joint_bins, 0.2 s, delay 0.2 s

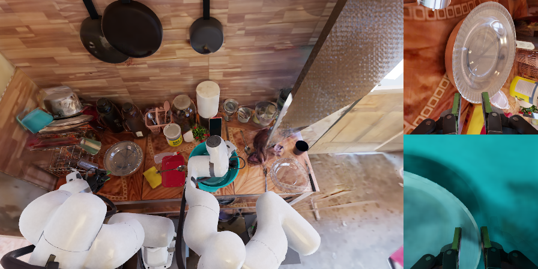R joints -52 -63 96 -149 64 118 -2, 326 -107 63, -3 -24 -97, -9 -97 24, 30. L joints -9 -16 69 -157 -52 144 45, 303 548 127, 61 -29 -74, 65 -35 68, 32. Camera -91 28 1210, 49 0 -87, -5 -100 -2

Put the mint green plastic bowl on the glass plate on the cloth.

128 128 128 128 128 128 128 83 128 128 128 128 128 127 128 90
